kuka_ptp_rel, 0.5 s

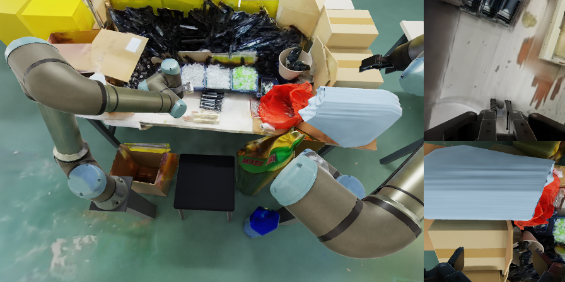R joints 45 -126 110 -94 -70 -40, 378 -529 424, 48 3 -88, -1 100 3, 88. L joints 46 -69 115 -137 -90 212, 471 213 13, 0 0 -100, -97 -26 0, 13. Camera -189 0 972, 44 3 -90, 5 -100 -1

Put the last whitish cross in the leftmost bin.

L: PTP_REL {A1 4.17, A2 -6.42, A3 -3.77, A4 3.78, A5 1.22, A6 -10.07}
L: GRIP(0.0)
